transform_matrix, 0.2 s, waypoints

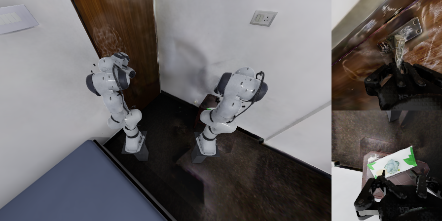R 333 -535 136, 0 0 -100, 34 94 0, 74. L 611 585 440, 69 71 -12, 44 -29 85, 18. Camera -458 3 1034, 62 4 -79, 4 -100 -2
right matrix: -0.941 0.339 0.000 0.333 0.339 0.941 0.001 -0.535 0.001 0.001 -1.000 0.136; gripper: 0.074
left matrix: -0.570 0.440 0.694 0.611 0.641 -0.290 0.710 0.585 0.514 0.850 -0.117 0.440; gripper: 0.018

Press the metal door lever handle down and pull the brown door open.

right matrix: -0.940 0.340 -0.001 0.333 0.340 0.940 0.000 -0.535 0.001 0.000 -1.000 0.136
left matrix: -0.602 0.459 0.654 0.590 0.605 -0.272 0.748 0.551 0.522 0.846 -0.114 0.439; gripper: 0.001
